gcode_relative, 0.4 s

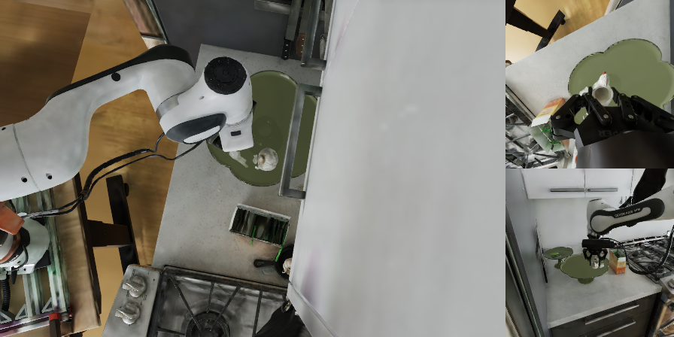R 695 97 147, 1 0 -100, 76 65 1, 49. Camera 669 -170 1071, 5 18 -98, 97 -25 0

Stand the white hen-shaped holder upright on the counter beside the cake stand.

G91 G1 X-64.3 Y-9.1 Z16.7 A-0.2 B0.1 C8.6 S9.1
